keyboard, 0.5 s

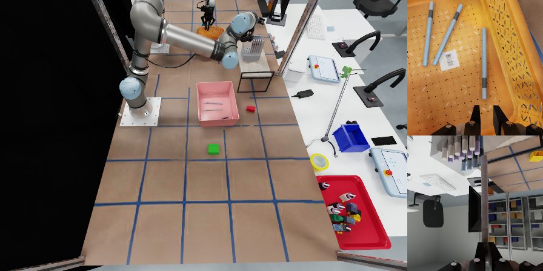R 301 549 1086, 45 34 83, -88 0 47, 7. L 25 885 1575, -13 94 -32, -93 0 38, 17. Camera 979, -1 87 49, 100 1 0

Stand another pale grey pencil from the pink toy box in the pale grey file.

R> d5 f73 w1 x7 L> a7 f44 s14
